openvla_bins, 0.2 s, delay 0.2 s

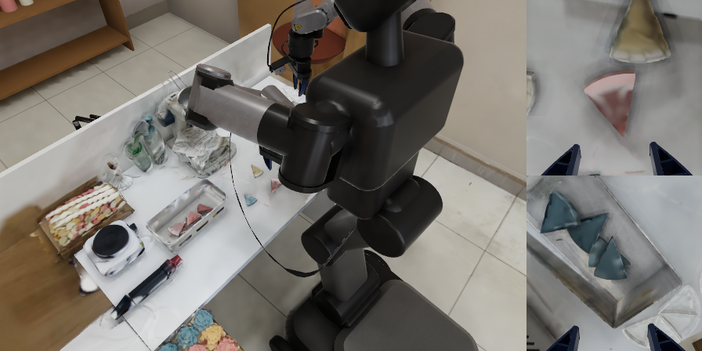R 135 -327 1358, 0 64 77, -29 -74 61, 42. L 43 -17 1207, 0 63 77, 84 41 -34, 42. Camera 1011, 0 -63 -77

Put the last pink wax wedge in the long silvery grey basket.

128 128 128 128 128 128 104 127 133 134 128 122 122 107
